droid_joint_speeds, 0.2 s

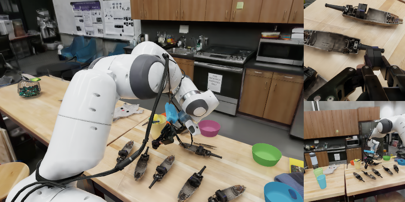R joints 6 34 -13 -99 43 96 33, 551 102 79, -37 63 -68, 86 51 0, 20. Camera -125 -305 676, 76 48 -43, 52 -85 -4

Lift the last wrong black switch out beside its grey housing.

[-0.06, 0.14, 0.03, 0.11, 0.06, -0.08, -0.05, 1.00]
